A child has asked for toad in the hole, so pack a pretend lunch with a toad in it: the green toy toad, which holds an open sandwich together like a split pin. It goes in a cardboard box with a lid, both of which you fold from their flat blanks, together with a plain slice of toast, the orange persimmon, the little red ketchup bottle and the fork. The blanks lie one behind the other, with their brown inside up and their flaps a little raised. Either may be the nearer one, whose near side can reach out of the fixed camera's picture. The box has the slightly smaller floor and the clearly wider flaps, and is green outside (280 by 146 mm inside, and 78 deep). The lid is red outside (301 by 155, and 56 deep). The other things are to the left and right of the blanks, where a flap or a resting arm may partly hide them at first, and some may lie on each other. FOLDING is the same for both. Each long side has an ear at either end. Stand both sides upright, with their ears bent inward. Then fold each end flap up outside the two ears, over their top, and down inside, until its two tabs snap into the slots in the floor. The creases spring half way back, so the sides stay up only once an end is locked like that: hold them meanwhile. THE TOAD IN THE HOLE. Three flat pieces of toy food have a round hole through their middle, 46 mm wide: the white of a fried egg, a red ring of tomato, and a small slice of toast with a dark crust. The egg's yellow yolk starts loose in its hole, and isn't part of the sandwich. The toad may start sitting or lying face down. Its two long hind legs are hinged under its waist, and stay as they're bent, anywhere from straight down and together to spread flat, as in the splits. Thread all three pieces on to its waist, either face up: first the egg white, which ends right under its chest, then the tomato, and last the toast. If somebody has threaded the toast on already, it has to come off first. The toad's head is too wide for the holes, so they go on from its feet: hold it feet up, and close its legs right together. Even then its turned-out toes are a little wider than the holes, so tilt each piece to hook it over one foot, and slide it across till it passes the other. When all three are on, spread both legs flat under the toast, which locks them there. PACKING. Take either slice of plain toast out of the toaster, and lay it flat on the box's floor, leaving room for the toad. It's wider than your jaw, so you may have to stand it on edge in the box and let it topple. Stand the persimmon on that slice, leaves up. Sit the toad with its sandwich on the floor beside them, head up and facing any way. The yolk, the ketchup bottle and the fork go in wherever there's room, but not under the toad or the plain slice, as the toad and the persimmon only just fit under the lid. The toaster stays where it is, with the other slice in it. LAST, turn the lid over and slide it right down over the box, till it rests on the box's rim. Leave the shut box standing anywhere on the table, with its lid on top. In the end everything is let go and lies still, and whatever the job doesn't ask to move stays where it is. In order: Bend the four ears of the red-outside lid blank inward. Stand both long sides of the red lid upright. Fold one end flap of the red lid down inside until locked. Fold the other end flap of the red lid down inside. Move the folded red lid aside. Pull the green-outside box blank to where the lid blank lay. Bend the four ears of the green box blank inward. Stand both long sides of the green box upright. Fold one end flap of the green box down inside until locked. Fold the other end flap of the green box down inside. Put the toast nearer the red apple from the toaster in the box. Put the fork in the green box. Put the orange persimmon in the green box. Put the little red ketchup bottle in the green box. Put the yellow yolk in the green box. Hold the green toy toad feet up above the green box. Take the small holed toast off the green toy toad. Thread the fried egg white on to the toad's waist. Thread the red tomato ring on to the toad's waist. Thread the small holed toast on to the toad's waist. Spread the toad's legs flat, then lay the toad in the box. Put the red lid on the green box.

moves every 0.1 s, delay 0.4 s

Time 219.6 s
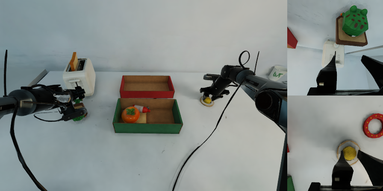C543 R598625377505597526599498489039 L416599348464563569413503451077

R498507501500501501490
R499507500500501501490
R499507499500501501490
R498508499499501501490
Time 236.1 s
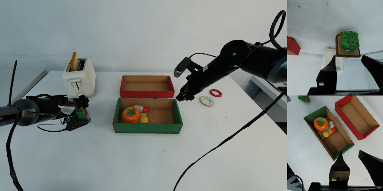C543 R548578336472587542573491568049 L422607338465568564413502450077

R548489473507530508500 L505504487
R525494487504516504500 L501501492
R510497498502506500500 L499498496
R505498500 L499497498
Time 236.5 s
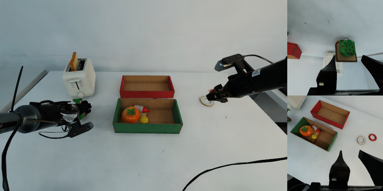C543 R570572326484580557595497531049 L425609334465570562413500450077

R504498500 L499497498
R504498500 L499497498
R503498500 L499497498
R503498500 L499497498
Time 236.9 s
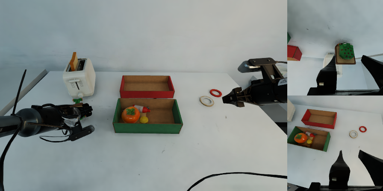C543 R575571322489579561598500519049 L426610332464571561414500449077

R503497500 L499497498
R503498500 L499498498
R503498500 L500499499
R503497500
R503497500
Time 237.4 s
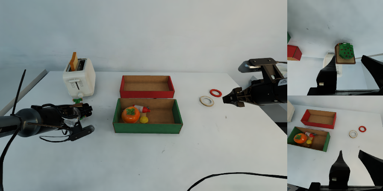C543 R575571322489578561598500518049 L426610332464570561414500449077

R503497500
R503498500
R503498500 L498504502498503500500
R502498501 L497508504497508501500
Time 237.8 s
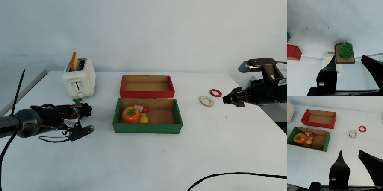C543 R576571322489578561598499518049 L426610332463570561414500449077

R502498501 L497511505496512502500
R502498500 L496514506495514502500
R502499500 L496517508496511502500
R502499500 L497518509497507502500
R502499500 L498517508498504501500
R502498500 L498514507
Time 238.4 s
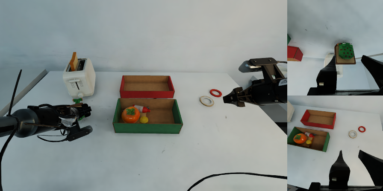C543 R576570322490578561598499518049 L424611333468571562411499455077

R502498500 L499510505
R502499501 L499509506
L499509507
L498509507
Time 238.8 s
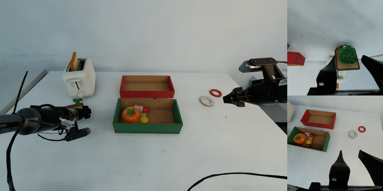C543 R576570322490578561598499518049 L423615335470572562408496460077

L499507508
L499506508
L500504506
L500503505
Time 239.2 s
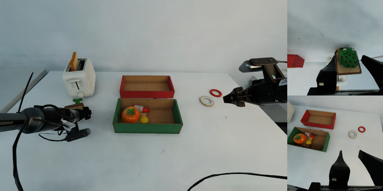C543 R576570322490578562598499518049 L422618336470573562408496460077

L501502504
L501502504
L501502504
L501502504
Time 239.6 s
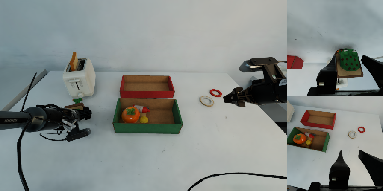C543 R576570323490578562598498518049 L422619337470572562408496460077

L501502504
L501502504
L501502503
L501502503
L501502503
L501502503
L501502503
L500503504500501499493
L500503505500501499493
L500502505
L500501504
L500501503500501500460
L500501502499501500460
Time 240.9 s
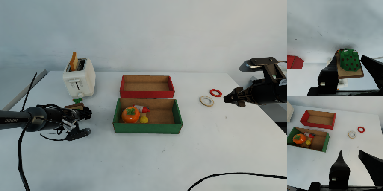C543 R576570323490578562598498518049 L422619337470573562408496460071

L500501502499501500460
L500501502500501500460
L500501502500500500460
L500501502500500499460
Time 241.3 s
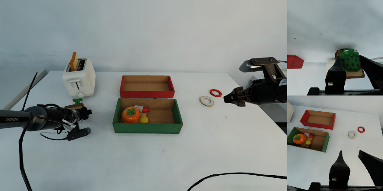C543 R576570323490578562598498518049 L422619338470572562408496461052

L500489500
L501477498
L503462495
L506451493
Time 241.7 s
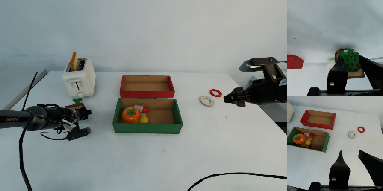C543 R576570323490578562598498518049 L422619338470572562408496461052

L506447490
L508447488
L506465492
L504481496
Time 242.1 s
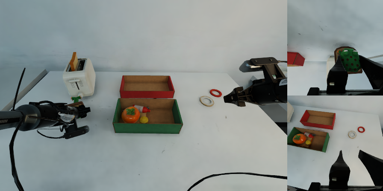C543 R576570323490578562598498518049 L422610336471573562408497460052

L502492499
L502494502
L502493503
L502493503
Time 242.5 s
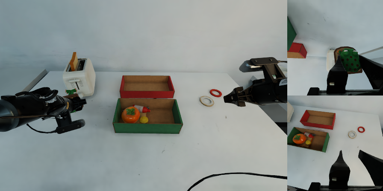C543 R576570323490578562598498518049 L423599332469574561409495459052

L501493503
L502493503
L502493503
L501493503
L501493503
L501493503
L501493503
L501493503
L501494503
L501496502
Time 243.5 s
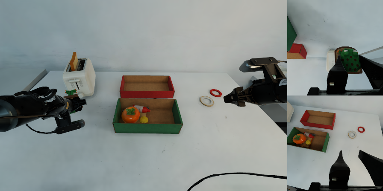C543 R576570323490578562598498518049 L424599332470574560409495460052

L501498501
hold
hold
hold
hold
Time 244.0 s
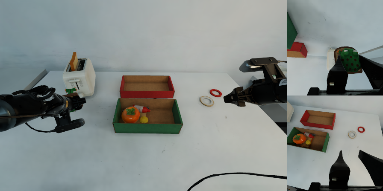C543 R576570323490578562598498518049 L424597333470573562408496460052

hold
R494496501500501502500 L518496506506495486490
R488493502500502505500 L535493510512490473490
R484490503500503506505 L549489513516486462490
R481489504500503507505 L555486514517485457490
R480490503500503507506 L554484513514484455490
R480491503499503507500 L554483511512484453490
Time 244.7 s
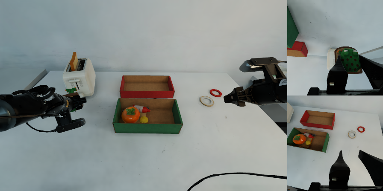C543 R576570323490578562599500515049 L427597334474573563410506456052

R480492503499503506505 L553481509510485452490
R481491503498502506500 L552479507508485452490
R481492502498502507505 L551478505506486452490
R480493501498502507500 L549477504504486451490
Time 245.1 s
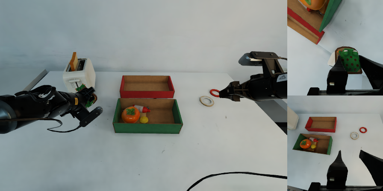C543 R569565324486575564599509511057 L446593338497568573438556446052

R480494500498503507505 L547476502501487451490
R480494500497503507500 L546475501499487450490
R481493501497503506505 L544475499497488450490
R480492500497502506500 L542473499496488450490
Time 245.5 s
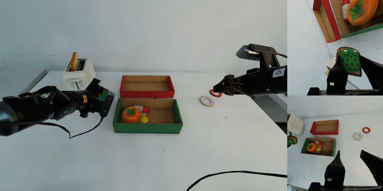C543 R565562325483574565598516508062 L461588339515561578476579443052

R480493499498502506505 L539472498495489450490
R480493499498503507500 L536473497493490450490
R481494499497503507505 L534473497491491450490
R481493499497503507500 L533475495490493451490
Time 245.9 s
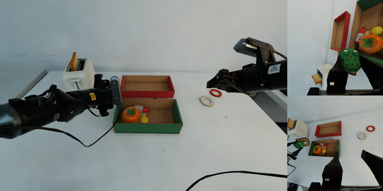C543 R559558325480573566597524504067 L475582339532551580527576441052

R481493498497502506505 L531477494488494452490
R481493497497502506500 L529479494487494452490
R481493497497502506505 L526482494485494452490
R481494496497502506500 L524484494484495452490
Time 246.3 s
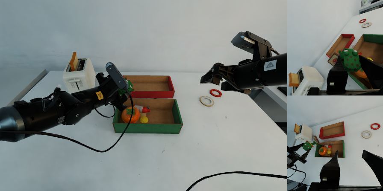C543 R553555325476571566595532499073 L487573338545536581568545442052

R480494496497502507505 L520485495482496453490
R481494496497502507500 L519486495481497453490
R481493496497502507500 L517487495481497453490
R481493496497502506500 L516488495481497454490
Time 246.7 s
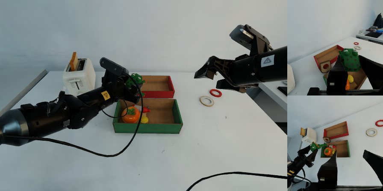C543 R548552324472570566592540497079 L496565335555522581583497444052

R481493495497502506506 L513490495480498454490
R482493494497502506506 L511491496480498454490
R482494494497502506506 L509492496479499454490
R482494494497502506500 L508494496479499455490
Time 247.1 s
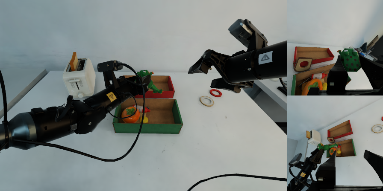C543 R541548322467567566587549492083 L503559333560507580567441455052

R482494494496502506500 L505496497479500456490
R482494494496502507500 L504498497479500456490
R482493493496502507505 L503501497479500456490
R482493492496502507505 L502502496480500456490
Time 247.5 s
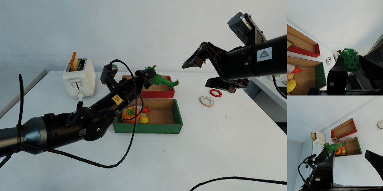C543 R537545320464566566582556490089 L506555331560497580534410472052

R482493492496502506506 L500505497480500456490
R483494492496502506500 L498506497480500456490
R483494492496502506505 L497509497480500456490
R483494492496502506500 L496510496480500456490
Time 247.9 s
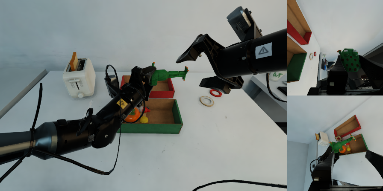C543 R531542318459564566576563486094 L508554330556488582486401495052

R488497494497501504500 L496509498487499470490
R493501497 L496506499494499484490
R497503499 L496504501499498495490
R497503499 L497504500
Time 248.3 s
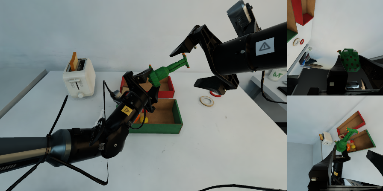C543 R526539316455562565569570482099 L508556328548481586441421516052

R497503499 L498505500
R497503499 L498505500
R497503500 L498505501
R498503500 L498505501
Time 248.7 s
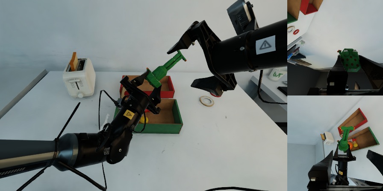C543 R525538315454561565567571480099 L508556328545480587430431520052

R498503500 L498505501
R498502500 L498504501
R498502500 L498504501
R499502500 L498503500
R499502500 L498503500
R499502500 L498503500
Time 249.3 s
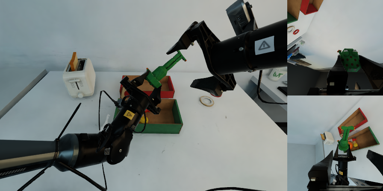C543 R525538315454561565567571480099 L508557328544480587430431520052

R499502499 L498503500
R499502499 L498503500
R499502500 L499502500
R498502500 L499502501
R498502500 L499502501
R499502500 L499502500
